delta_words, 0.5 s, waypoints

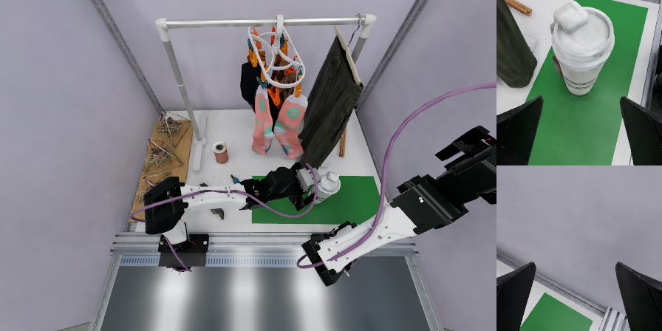R 522 403 227, 88 6 47, 47 0 -88, 86. L 195 678 284, 89 35 29, 30 3 -95, 85. Camera 865, -3 87 49, 100 3 0

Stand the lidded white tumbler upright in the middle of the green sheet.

R right 0 tipaway 0 L right 1 up 5 tipright 1 open 1
